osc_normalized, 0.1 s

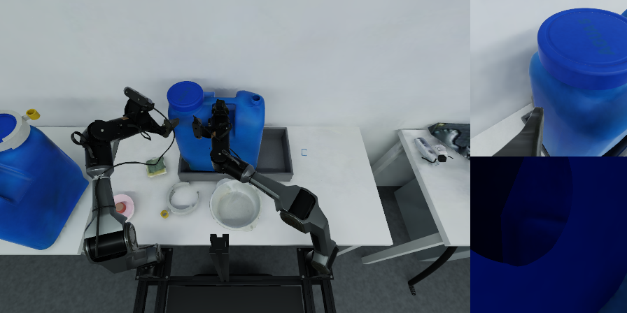R 452 58 365, 100 3 -2, 2 0 100, 16. L 380 234 393, 72 -51 -46, -58 -82 -1, 99. Camera -129 21 996, 51 -2 -86, 0 -100 2

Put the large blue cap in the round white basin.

[0.000, 0.000, 0.000, 0.000, 0.000, 0.000, 0.98, 0.000, 0.000, 0.000, 0.000, 0.000, 0.000, -1.00]
